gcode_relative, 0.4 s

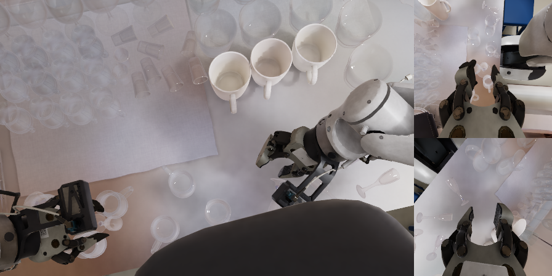R 290 -123 116, -3 56 -83, 68 62 39, 48. L 246 186 198, 4 -68 -73, -100 -7 1, 30. Camera 189 18 971, 20 -4 -98, -21 -98 0

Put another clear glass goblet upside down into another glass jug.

T1 G91 G1 X-18.6 Y-49.1 Z-28.6 A-19.1 B-7.1 C37.6 S48.6
T2 G91 G1 X-15.8 Y41.5 Z-5.8 A7.1 B0.0 C1.2 S0.0
